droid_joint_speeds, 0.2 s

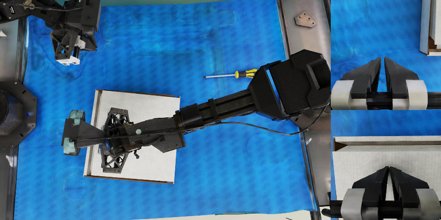R joints 13 41 -29 -10 55 24, -106 142 86, 6 43 -90, 99 -14 0, 0. L joints 35 -13 36 -19 51 53, 146 168 135, -4 -38 -92, -99 14 -1, 0. Camera -170 -7 771, 20 -1 -98, -6 -100 0

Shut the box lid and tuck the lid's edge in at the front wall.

[0.00, 0.05, -0.01, -0.03, -0.01, 0.01, 1.00, 0.00, 0.01, -0.02, 0.00, 0.01, -0.01, 1.00]
